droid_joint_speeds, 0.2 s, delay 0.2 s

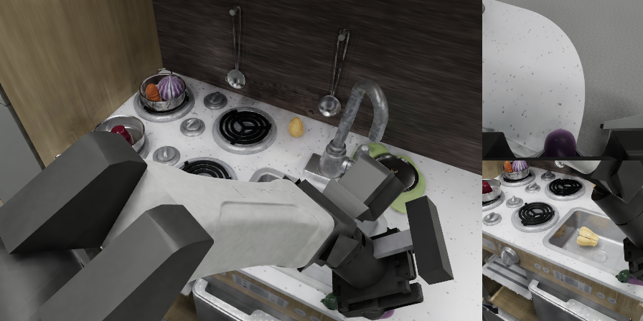R joints -23 85 43 -15 29 37, 266 -178 117, 24 -63 -74, -93 -36 1, 31. Camera -24 -131 672, 59 31 -75, 47 -88 0

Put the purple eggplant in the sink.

[0.00, -0.01, -0.01, 0.00, 0.00, 0.00, 1.00]
